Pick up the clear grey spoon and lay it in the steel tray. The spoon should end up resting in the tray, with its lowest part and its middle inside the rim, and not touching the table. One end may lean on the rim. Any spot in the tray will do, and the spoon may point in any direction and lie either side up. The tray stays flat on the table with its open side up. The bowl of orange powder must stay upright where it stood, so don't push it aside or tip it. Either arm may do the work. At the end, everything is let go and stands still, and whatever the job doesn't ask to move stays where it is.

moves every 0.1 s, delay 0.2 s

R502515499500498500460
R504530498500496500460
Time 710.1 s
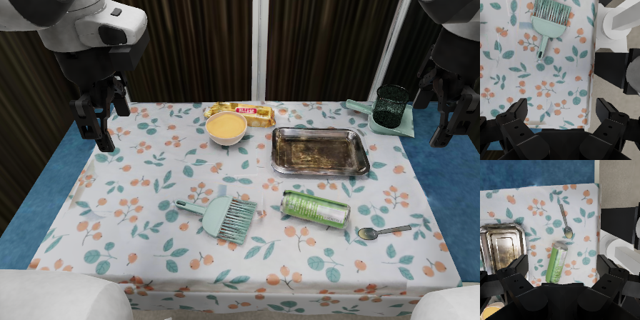C548 R574589349500600500492500400084e566504231 L448592352501600496497496400085e442504236

R504532497500496500460
R506542496499494500460
R507547496499493500467
R509552496499492500476
R508541496499494500485
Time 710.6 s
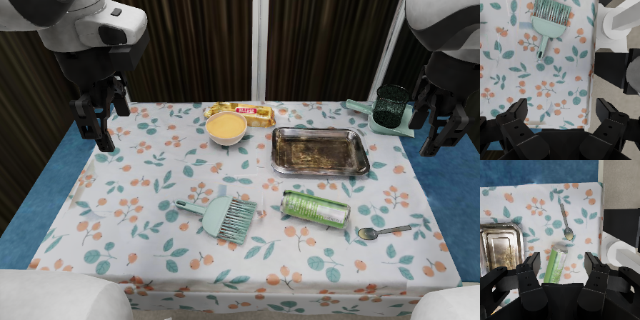C548 R574598349500600501495501400047e566503233 L448592352501600496497496400085e442504236

R508542495499494499493
R507544496500493499500
R508550496500492499500
R506540496499494500500
R506542495498493500500
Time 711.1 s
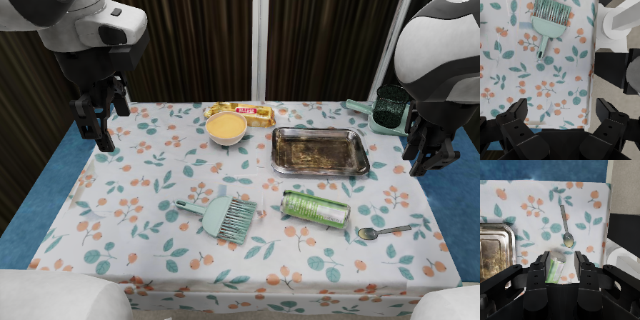C548 R576613348500600501502501400032e567501239 L448592352501600496497496400085e442504236

R506544497499493500500
R507550497499492499500
R505541496499494499500
R505543495498493499500
R504542496499493500500
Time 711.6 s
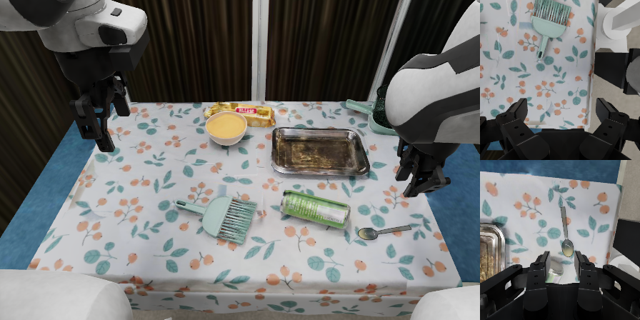C548 R578627347500600501507501400032e569498250 L448592352501600496497496400085e442504236

R504541497499493500500
R504539496499494500500
R502530497498495500500
R502526497499495500500
R501522498499495500500
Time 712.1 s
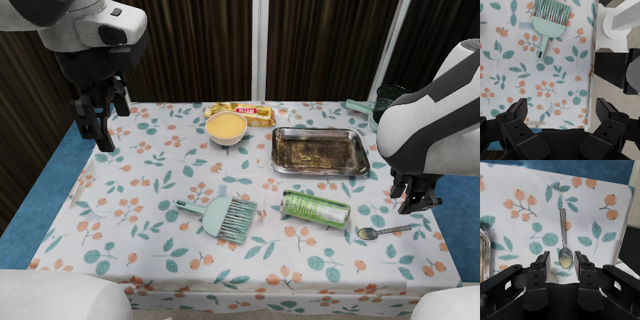C548 R579639347500600501513501401032e570496263 L448592352501600496497496400085e442504236

R501520498499496500500
R501519497499496500500
R501518498499496500500
R500517498499496500500
R500516498499497500500
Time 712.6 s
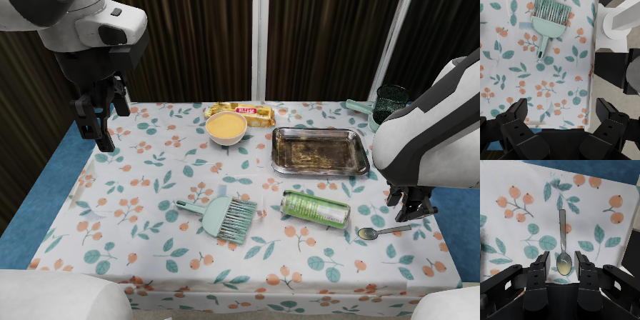C548 R579645346500600500516500401032e571496271 L448592352501600496497496400085e442504236

R500515498
R501512498
R501509499
R501507499
R500506500
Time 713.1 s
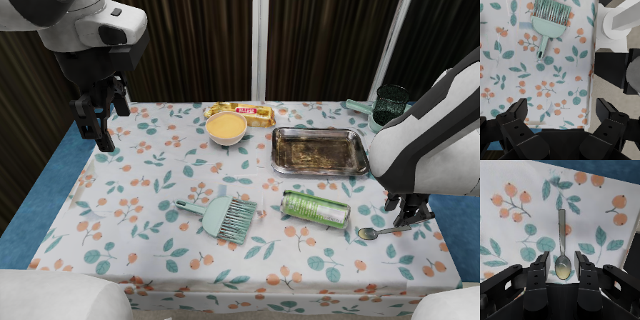C548 R579648346500600500517500401032e571497275 L448592352501600496497496400085e442504236

R500505500
R500505500
R500505499
R500505499
R500505499
R500505499
R500505499
R500504499
R500503500
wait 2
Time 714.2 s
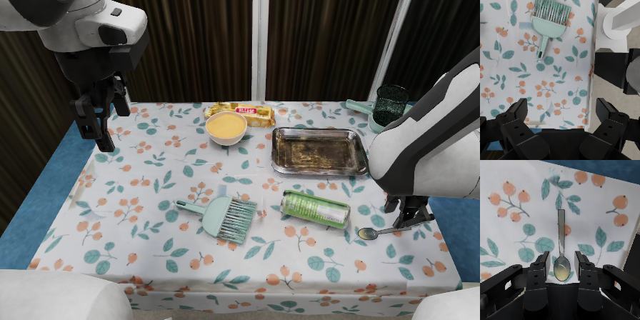C548 R579649346500600499518499402032e571497277 L448592352501600496497496400085e442504236

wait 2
R501510501
R501518501
R500524500
R500523499
R500521500
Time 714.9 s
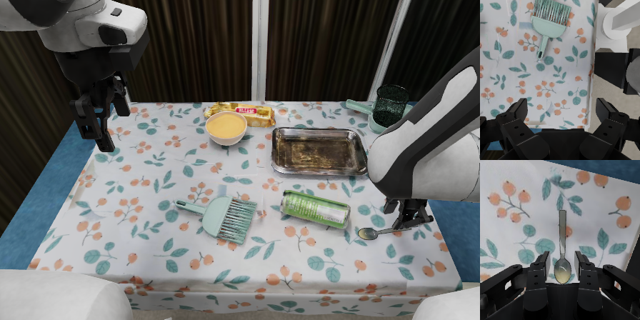C548 R579652346500600500519500402032e571498281 L448592352501600496497496400085e442504236

R500518501
R500515502
R499513502
R498510502
R497509502
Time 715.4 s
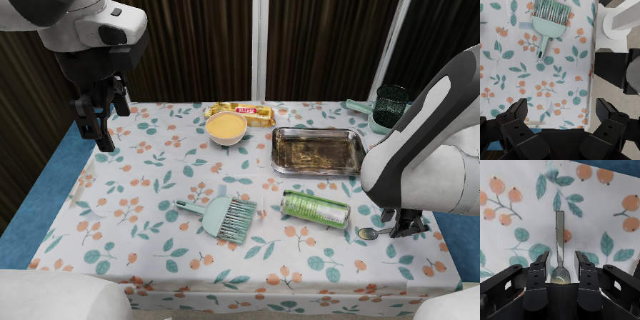C548 R580658345500600500519500402032e571500290 L448592352501600496497496400085e442504236

R496509502
R496509502
R497507501
R498505501
R499503501
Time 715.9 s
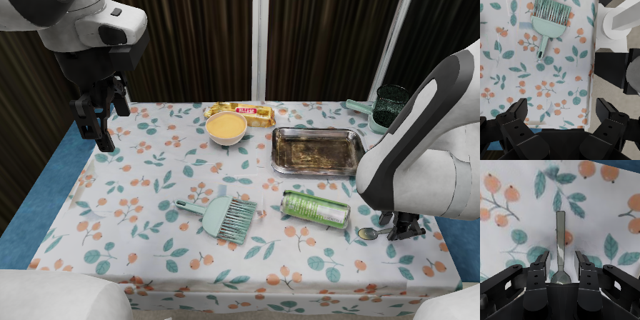C548 R579661346500600499519499402032e571501294 L448592352501600496497496400085e442504236

hold
hold
hold
hold
hold
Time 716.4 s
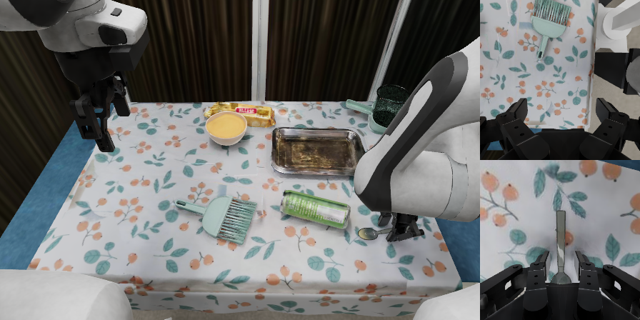C548 R579662346500600499519499402032e571502296 L448592352501600496497496400085e442504236

hold
hold
hold
hold
hold
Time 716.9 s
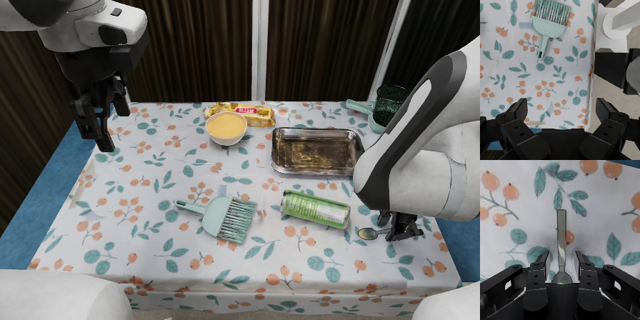C548 R579662346500600499518499402032e571502296 L448592352501600496497496400085e442504236

hold
R500500500500499500468
R501500499500499499468
R501500499500500499470
R501500499500500499479
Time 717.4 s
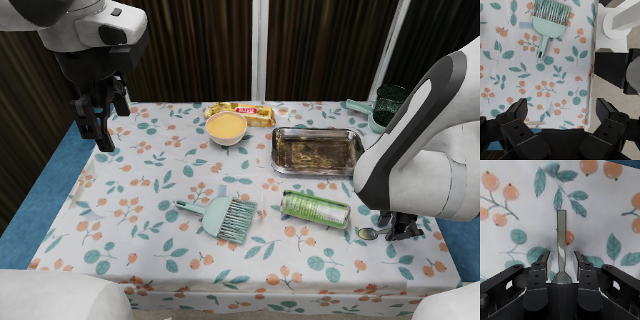C548 R579662346500600499519500402020e571502296 L448592352501600496497496400085e442504236

R500500499500500499488
R499500499500499499492
R499500499500499500492
R499500499500499500492
R499487499
R499475499
R497454503
R493435507
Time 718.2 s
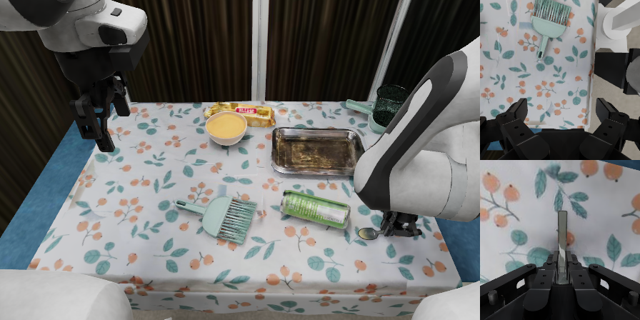C548 R580662346500600500519500402008e571501292 L448592352501600496497496400085e442504236

R484429523
R477430535
R473447540
R473465539
R475480537498502498492
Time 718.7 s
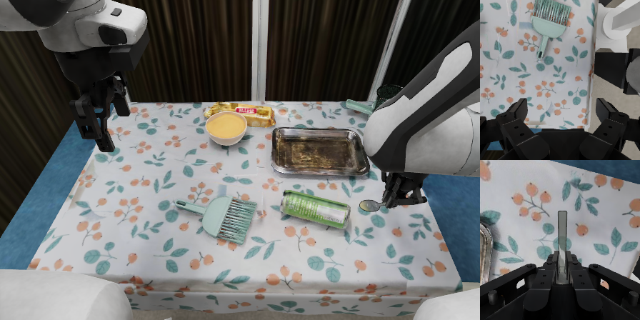C548 R576641357499600502521502402008e570497278 L448592352501600496497496400085e442504236

R482491526497503498492
R483497528496503499492
R482500532496503499492
R480500538496503499492
R482500531497503499492
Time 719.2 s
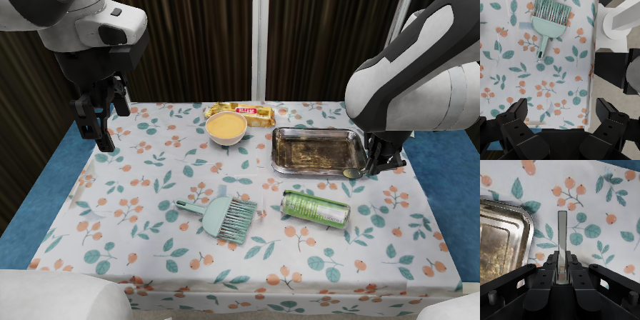C548 R569635370499600502521502402008e569498281 L448592352501600496497496400085e442504236

R481501533497503499492
R480502534497503499492
R478502539497503500492
R482502532497503500492
R482505533497503499492
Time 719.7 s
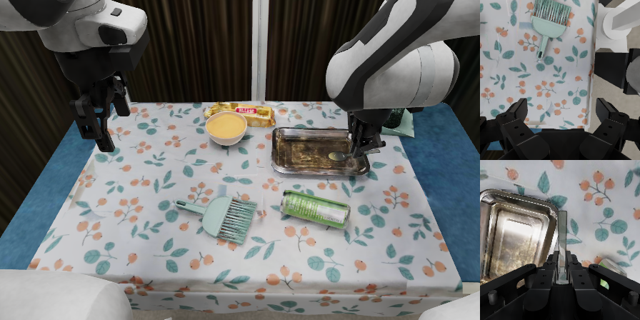C548 R563636384499600502522502402008e567501291 L448592352501600496497496400085e442504236

R482508535497504499492
R480510539497504499492
R483508531497503499492
R484516530497503499492
R485523528497503499492
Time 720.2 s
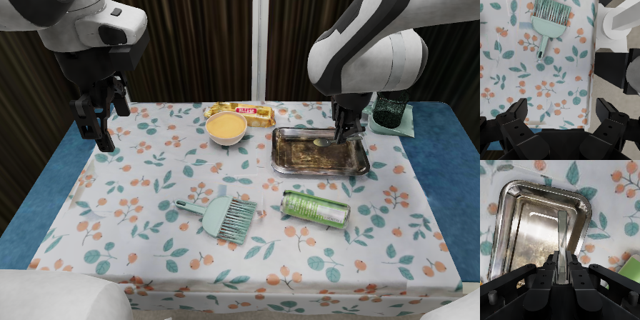C548 R556639398499600502522502402008e565506304 L448592352501600496497496400085e442504236

R485529529497504499492
R488524523498504498492
R492526518499504498492
R494525512499503498492
R497523509500503498492
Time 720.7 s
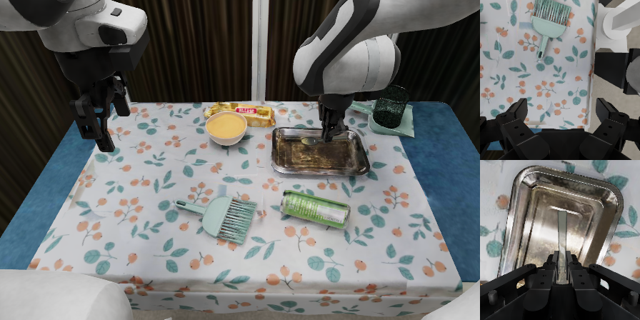C548 R553648406498600500521500402008e563512314 L448592352501600496497496400085e442504236

R497519508500503498492
R498516507501503499492
R498512506501503499492
R498509505501503499492
R498507504500503499492
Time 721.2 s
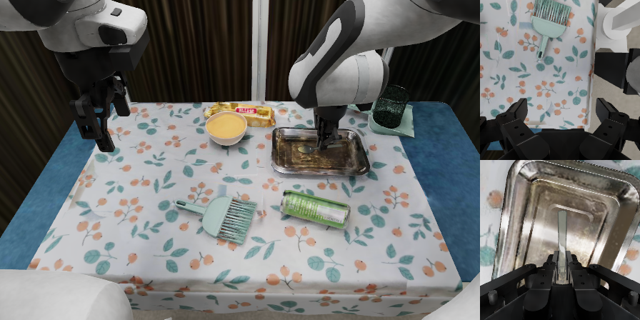C548 R552657407499600499521500402008e562517320 L448592352501600496497496400085e442504236

R498504504500503499492
R498504504501503499492
R498504504501503499492
R499505503501503499492
R499502503501503499492
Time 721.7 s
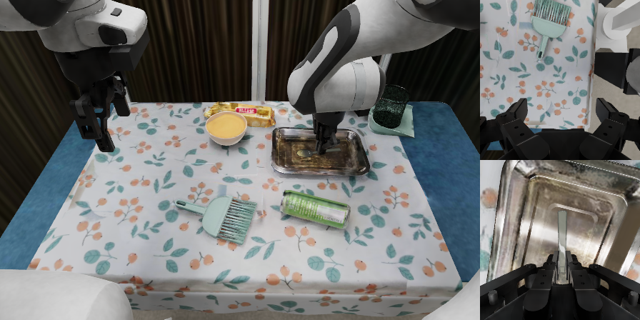C548 R552661407499600499521499402008e562520322 L448592352501600496497496400085e442504236

R499500503501503499492
R499499503500503499492
R499499503500503498492
R499498503500503498492
R499499502500503498492
R499499502
R499498502
R499498502
R499498502
R499498502
R499498502
R499498502
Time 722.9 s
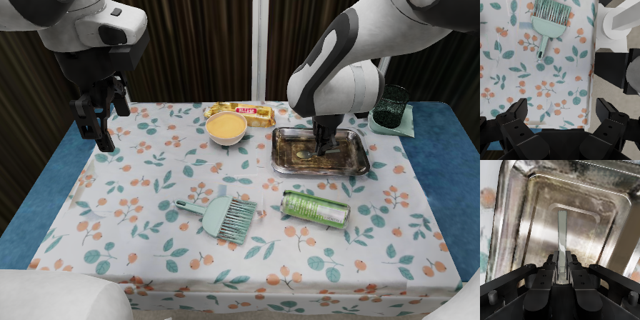C548 R552662408499600500520500402008e561520323 L448592352501600496497496400085e442504236

R501499501
R503499500
R504498500
R504498500
R504498499
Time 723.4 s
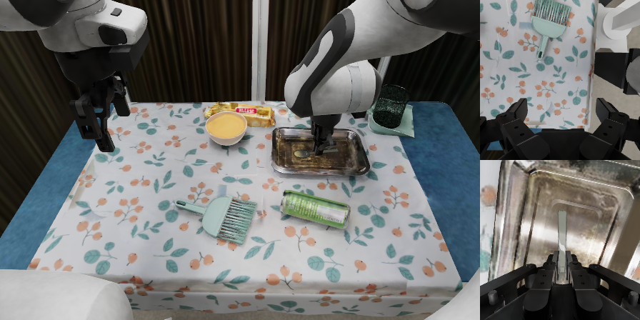C548 R551662408499600500518500402008e561521323 L448592352501600496497496400085e442504236

R504498499500499499530
R504498499500499499530
R504485499500499499529
R504473499500499499521
R504453499500499499512
R504435496
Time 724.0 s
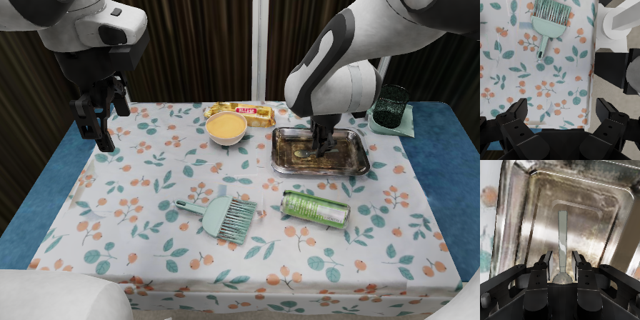C548 R551661409499600500518501402034e561519322 L448592352501600496497496400085e442504236

R505427494
R506425492
R506446490
R507467489
R507486488
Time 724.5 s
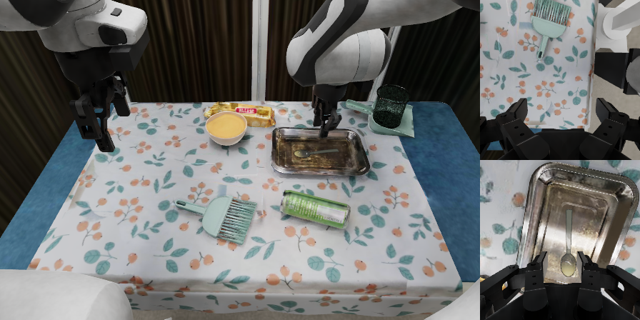C548 R550640411498600501518502402037e562513315 L448592352501600496497496400085e442504236

R507496488498500498500
R507498488498500498500
R507498489
R507497490
R507497490
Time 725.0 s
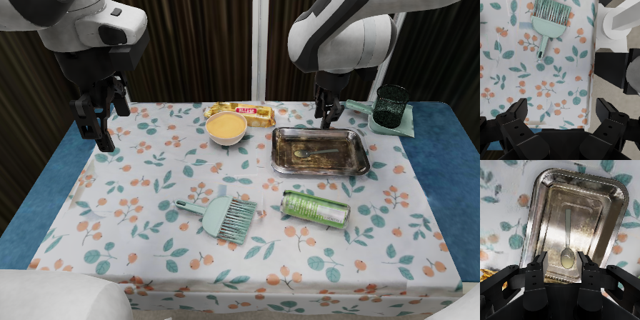C548 R550637411498600501518501402037e563510311 L448592352501600496497496400085e442504236

R507497490
R507497490
R507497490
R506496491
R504495493
R502495495
R501495496
R500497498
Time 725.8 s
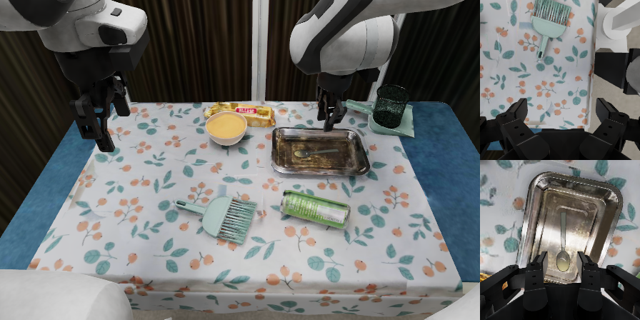C548 R552637409500600500518500402037e563510311 L448592352501600496497496400085e442504236

R500498498
hold
hold
hold
R500498500
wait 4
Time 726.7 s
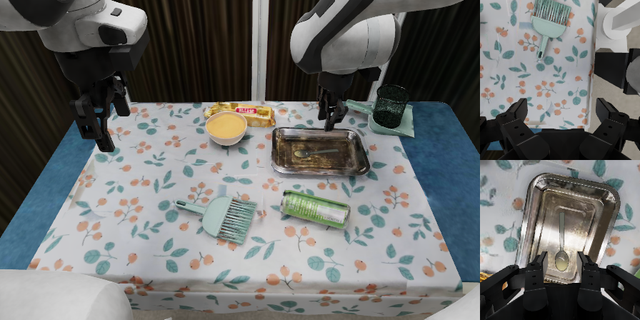C548 R552636408500600500518500402037e563509310 L448592352501600496497496400085e442504236

hold
hold
hold
hold
hold
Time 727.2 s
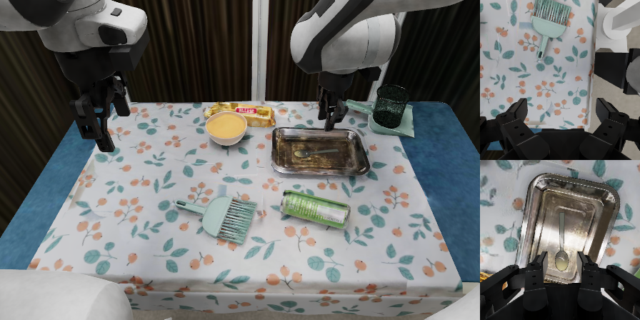C548 R552636408500600500518500402037e563509310 L448592352501600496497496400085e442504236

hold
hold
hold
hold
hold
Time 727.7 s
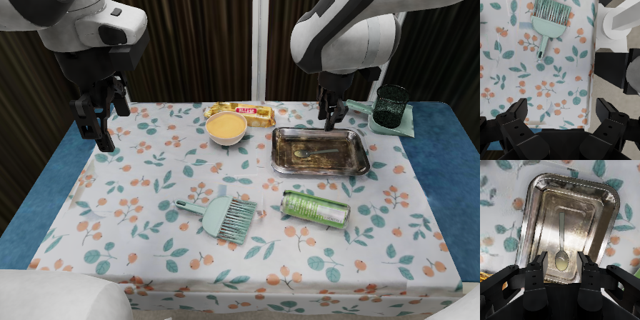C548 R552636408500600500518500402037e563509310 L448592352501600496497496400085e442504236

hold
hold
hold
hold
hold
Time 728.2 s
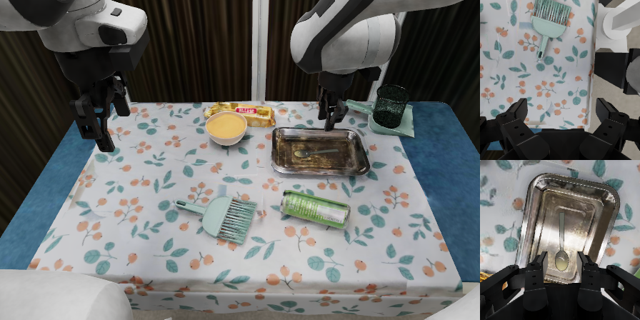C548 R552636408500600500518500402037e563509310 L448592352501600496497496400085e442504236

done
